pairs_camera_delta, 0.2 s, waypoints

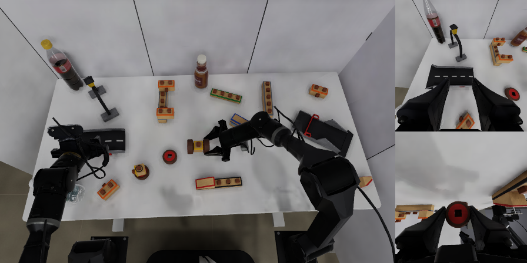R 37 52 858, -73 33 60, 4 90 -44, 51. L -324 26 729, -9 -37 93, 99 -8 6, 47. Camera 852, 0 -43 -90

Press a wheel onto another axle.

R: position x=+3 y=+5 z=+14 rotation rx=-1.8 ry=+0.9 rz=+1.7 grip=-11 | L: position x=+0 y=+0 z=+0 rotation rx=-0.1 ry=+0.1 rz=-0.1 grip=+1
